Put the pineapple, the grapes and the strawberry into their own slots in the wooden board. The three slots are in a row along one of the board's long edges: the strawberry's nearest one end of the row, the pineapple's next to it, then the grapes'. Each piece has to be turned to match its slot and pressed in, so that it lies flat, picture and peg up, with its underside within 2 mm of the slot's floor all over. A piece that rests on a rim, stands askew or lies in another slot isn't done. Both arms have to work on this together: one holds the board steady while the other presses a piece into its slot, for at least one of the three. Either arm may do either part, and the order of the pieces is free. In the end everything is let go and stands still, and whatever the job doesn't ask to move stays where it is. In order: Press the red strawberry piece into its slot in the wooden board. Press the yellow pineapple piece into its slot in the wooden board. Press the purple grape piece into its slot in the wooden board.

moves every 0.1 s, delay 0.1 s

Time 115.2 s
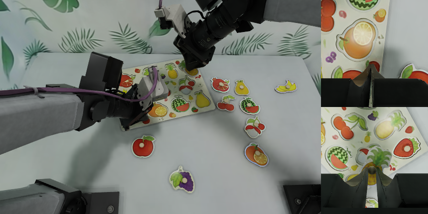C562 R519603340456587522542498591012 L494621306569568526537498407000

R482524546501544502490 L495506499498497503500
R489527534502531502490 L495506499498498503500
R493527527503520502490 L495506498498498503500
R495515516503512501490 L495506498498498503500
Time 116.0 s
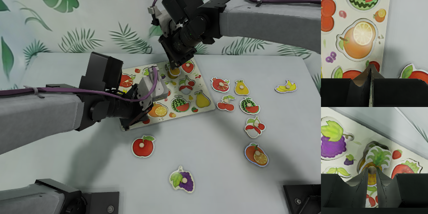C562 R511617352467586538575500566012 L494621306569568526537498407000

R502502505501503499490 L495506498498498503500
R503502506501503499490 L495506499498498503500
R503502506501503499490 L495506499498498503500
R503502506501503499490 L495506498498498503500
R503502506501503499490 L495506499498498503500
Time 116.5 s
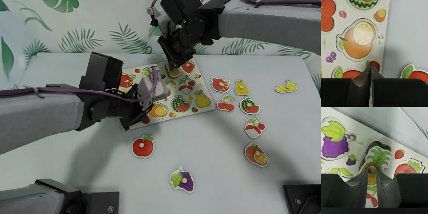C562 R511617352467586538575500566012 L494621306569568526537498407000

R502501506 L495506499498498503500
R501498505 L495506499498498503500
R499496504 L495506498498498503500
R498494504 L495506499498498503500
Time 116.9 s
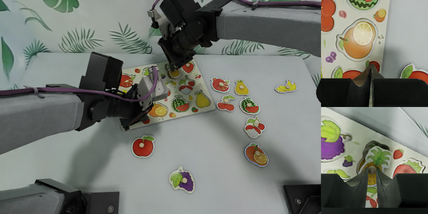C562 R511619352469587538577499564012 L494621306569568526537498407000

R498495503 L495506499498498503500
R498496502 L495506498498498503500
R499498501 L495506498498498503500
R499498501 L495506498498498503500
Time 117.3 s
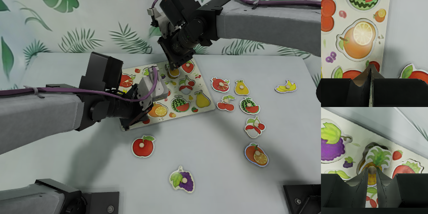C562 R511618352469587539577499564012 L494621306569568526537498407000

L495506498498498503500
L495506499498498503500
L495506498498498503500
R499502499 L495506498498498503500
R498504499 L495506498498498503500
R497505499500499500490 L495506498498498503500
R498507499 L495506498498498503500
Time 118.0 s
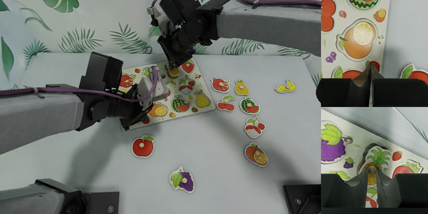C562 R511618353469586539577499564012 L494621306569568526537498407000

R498505499 L495506498498498503500
R499504498 L495506498498498503500
R499504498 L495506499498498503500
R500504498 L495506499498498503500
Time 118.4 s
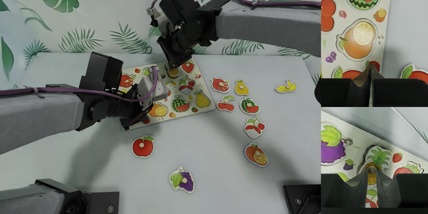C562 R510618353468586540577499564012 L494621306569568526537498407000

R500504498 L495506498498498503500
R500504498 L495506498498498503500
R500504498 L495506498498498503500
R500505497 L495506499498498503500
R500504497 L495506499498498503500
R501504497 L495506499498498503500
R501504497 L495506498498498503500
R501504497 L495506499498498503500
R500502497 L495506499498498503500
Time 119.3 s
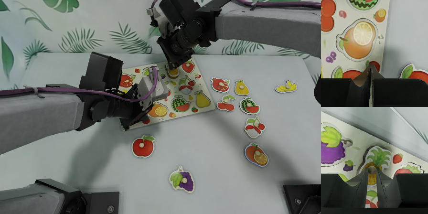C562 R510619353468586540577499564012 L494621306569568526537498407000

R500501498 L495506499498498503500
L495506499498498503500
L495506498498498503500
L495506498498498503500
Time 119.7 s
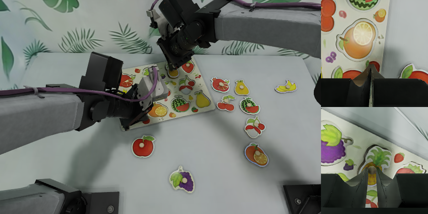C562 R510619353468586539577499564012 L494621306569568526537498407000

L495506499498497503500
R499500500 L495506498498498503500
R498500499 L495506498498498503500
R498500499500499500490 L495506498498498503500
R498500499 L495506498498498503500
L495506498498498503500
L495506499498498503500
L495506499498497503500
L495506498498498503500
L495506498498498503500
L495506498498498503500
L495506499498498503500
L495506498498498503500
L495506498498498503500
R500501500 L495506498498498503500
R500504500 L495506498498498503500
R500507499499500499490 L495506499498498503500
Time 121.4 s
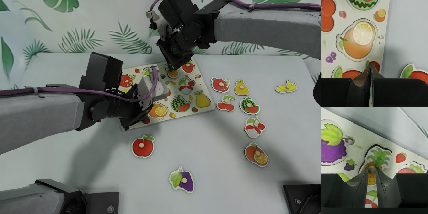C562 R510620352468586539576499565012 L494621306569568526537498407000

R501510498 L495506498498498503500
R502509498 L495506498498498503500
R501506499 L495506498498498503500
R501506499 L495506498498498503500
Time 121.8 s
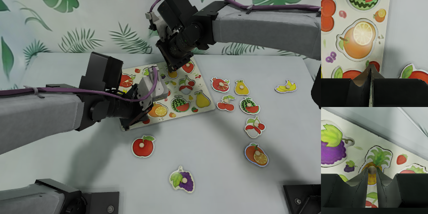C562 R510621352468587539576499565012 L494621306569568526537498407000

R501506499 L495506498498498503500
R501506499 L495506499498498503500
R501505499 L495506499498498503500
R501505499 L495506499498498503500
R501505499 L495506498498498503500
R501505499 L495506498498498503500
R501505499 L495506499498497503500
R501505499 L495506498498498503500
R501505499 L495506498498498503500
R500503500500500500533 L495506498498498503500
R500501500500500500533 L495506499498498503500
R500499500500500500524 L495506499498498503500
R504499502 L495506498498498503500
R504494503501501500500 L495506498498498503500
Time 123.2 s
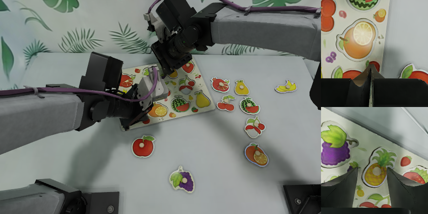C562 R508621352467586539575499566043 L494621306569568526537498407000

R503489503 L495506499498498503500
R502480504503501502500 L495506498498498503500
R501470506504501504500 L495506499498498503500
R501462506506501505500 L495506499498498503500
R500454507507501506500 L495506499498498503500
R500449507507501507500 L495506498498498503500
R500445508508501507500 L495506498498498503500
R512443506508500507500 L495506498498498503500
R524443505508499507500 L495506499498498503500
R543443492507489507500 L495506498498498503500
R560444483507480507500 L495506499498498503500
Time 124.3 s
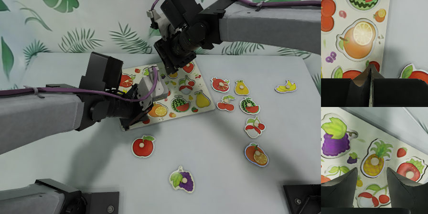C562 R512617350466586539574499567043 L494621306569568526537498407000

R562447465506470508488 L495506498498498503500
R552451452507463509488 L495506498498498503500
R537458438507457510493 L495506499498498503500
R527465429507453510500 L495506499498498503500
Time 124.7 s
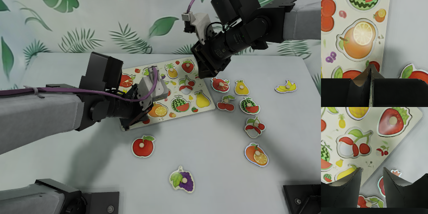C562 R535610338456585528556501583032 L494621306569568526537498407000

R518472423506452510500 L495506498498498503500
R512476421506452510500 L495506499498498503500
R503480421506453511500 L495506498498498503500
R496483419506452512500 L495506499498498503500
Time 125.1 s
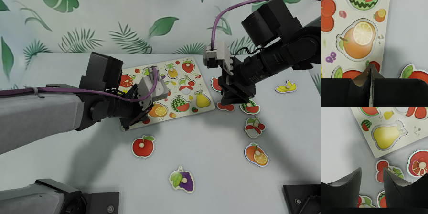C562 R544607315446584506519505598032 L494621306569568526537498407000

R486488418505453512500 L495506498498498503500
R481492419504456512500 L495506498498498503500
R471497424503460511500 L495506499498498503500
R464500428502464510500 L495506498498498503500
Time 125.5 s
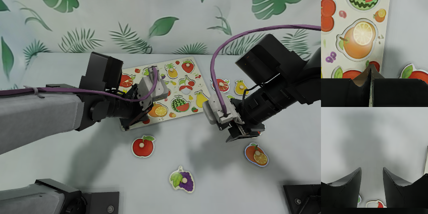C562 R541609284447581475465505593032 L494621306569568526537498407000

R456502445501474509500 L495506498498498503500
R455508457499483506500 L495506498498498503500
R457506475498493503500 L495506498498498503500
R456498487499499504500 L495506499498498503500
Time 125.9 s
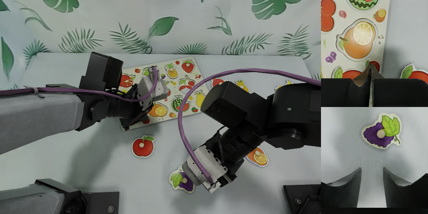C562 R530615267453579461438502578032 L494621306569568526537498407000

R467491495500502505500 L495506498498498503500
R480489496500503505500 L495506498498498503500
R489487497500503504500 L495506498498498503500
R491486497500503504500 L495506498498498503500
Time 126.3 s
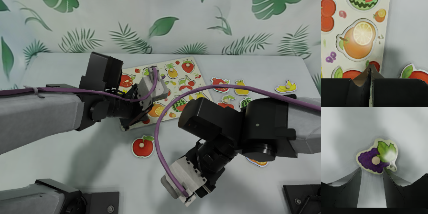C562 R521619262454579458435502576032 L494621306569568526537498407000

R494487499500503503500 L495506498498498503500
R494487500500502503500 L495506499498497503500
R495487502500502503500 L495506499498498503500
R495487502501502504500 L495506498498498503500
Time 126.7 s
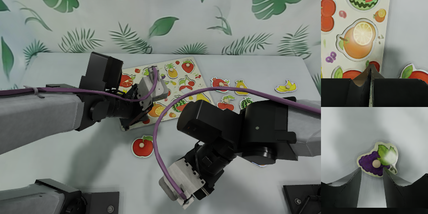C562 R520619261454578459436503577032 L494621306569568526537498407000

R495487502501502504500 L495506498498498503500
R495487502501502504500 L495506499498498503500
R495487501500502504500 L495506499498498503500
R495487501501501504500 L495506498498498503500
R496488501501501504500 L495506499498498503500
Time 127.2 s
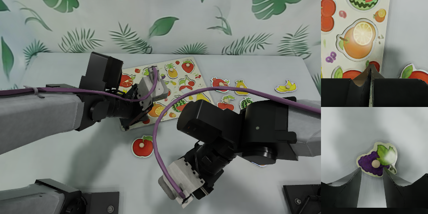C562 R520618261453578459437503578032 L494621306569568526537498407000

R497491501 L495506498498498503500
R498496500 L495506498498498503500
L495506498498498503500
L495506498498498503500
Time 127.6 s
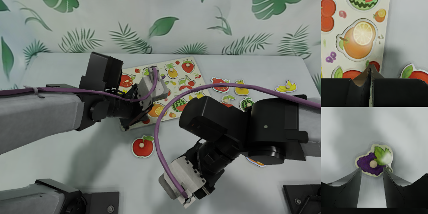C562 R519615262450577460437500578032 L494621306569568526537498407000

L495506498498498503500
L495506498498497503500
R499506500 L495506498498498503500
R498509499 L495506498498498503500
R499513498 L495506498498498503500
R502515497499500496500 L495506499498498503500
R505519497498500495500 L495506498498498503500
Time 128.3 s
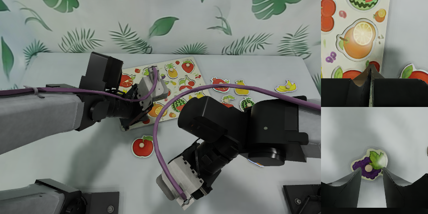C562 R516614262447575461437496578032 L494621306569568526537498407000

R506522498498500495500 L495506498498498503500
R507523498498500495500 L495506499498498503500
R509525497498500494500 L495506498498498503500
R509523497498500494500 L495506498498498503500
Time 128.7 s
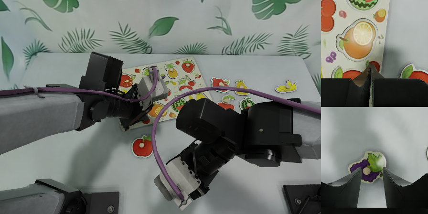C562 R515616262446575461437495578032 L494621306569568526537498407000

R509520497498500494500 L495506498498498503500
R509518497498500494500 L495506498498498503500
R509517497498500494500 L495506498498498503500
R509517497498500494500 L495506499498498503500
R509516497498500495500 L495506498498498503500
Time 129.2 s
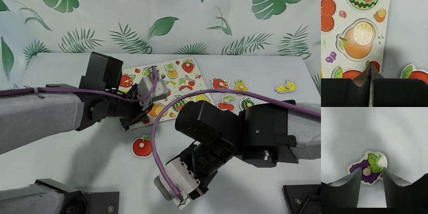C562 R515618262447575461437496578032 L494621306569568526537498407000

R508514497499500495500 L495506499498498503500
R505508498 L495506499498498503500
R502503500 L495506499498498503500
L495506499498498503500
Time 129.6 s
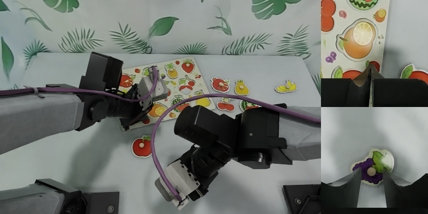C562 R517621261451577460437500578032 L494621306569568526537498407000

L495506499498498503500
R501501500500500500468 L495506498498498503500
R501500500500500500468 L495506498498498503500
R500500500500500500488 L495506499498498503500
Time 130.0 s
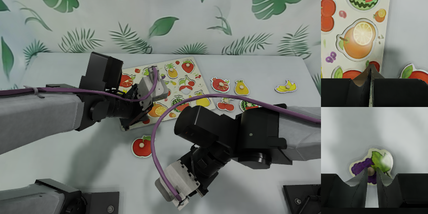C562 R517621261451577460437500578012 L494621306569568526537498407000

R501500501500500500489 L495506498498498503500
R500500500500500500489 L495506499498498503500
R500500500500500500489 L495506498498498503500
L495506498498498503500
L495506498498498503500
L495506498498498503500
L495506499498498503500
R499495501500500502490 L495506499498498503500
R497489501501500504490 L495506499498498503500
R495478502502500507490 L495506498498498503500
R492466503503500511490 L495506498498498503500
R502463505503500510490 L495506498498498503500
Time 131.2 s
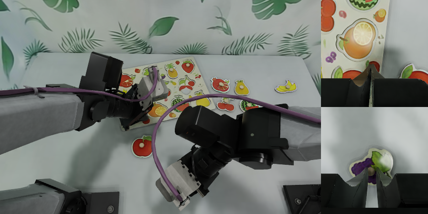C562 R517620261450577460437499578011 L494621306569568526537498407000

R515467506502501508490 L495506499498498503500
R536470519501506505490 L495506498498498503500
R547468533501510504490 L495506499498498503500
R539465552501514505490 L495506498498498503500
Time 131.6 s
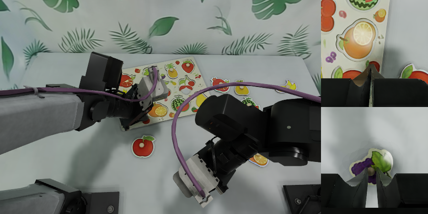C562 R526613264447577464442498581011 L494621306569568526537498407000

R525466563502514506490 L495506498498498503500
R508473572502515505490 L495506499498498503500
R492472579504514507490 L495506498498498503500
R480478580503514505490 L495506498498498503500
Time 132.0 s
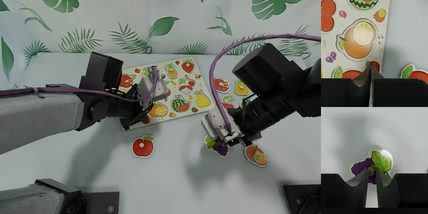C562 R537607285441578477462499592011 L494621306569568526537498407000

R477484578501515503490 L495506498498498503500
R469488577501516503490 L495506498498498503500
R465491576500517502490 L495506499498498503500
R458496574500518501490 L495506498498498503500
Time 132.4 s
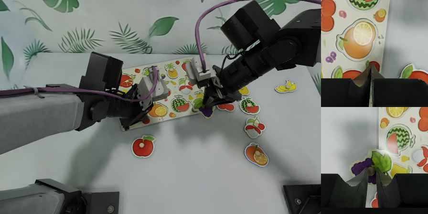C562 R531605307438577486476499597011 L494621306569568526537498407000

R454499572500519501490 L495506498498498503500
R448504565500518501490 L495506499498498503500
R442507559500517501490 L495506498498498503500
R442509546501514501490 L495506498498498503500
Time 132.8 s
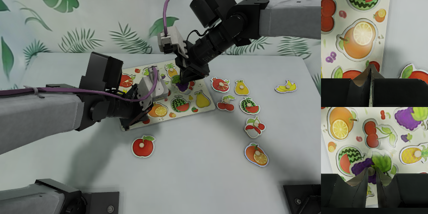C562 R514609333437578497495500600011 L494621306569568526537498407000

R442510531501510501490 L495506498498498503500
R448508516500506501490 L495506498498497503500
R454506511501504501490 L495506498498498503500
R474502510501503501490 L495506498498498503500
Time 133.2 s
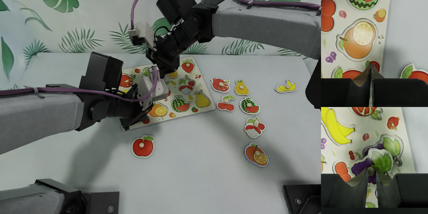C562 R497616342438578502504501600011 L494621306569568526537498407000

R488499511502502502490 L495506499498498503500
R497495511502502502490 L495506498498498503500
R498493512502502502490 L495506498498498503500
R497492511503501502490 L495506499498498503500
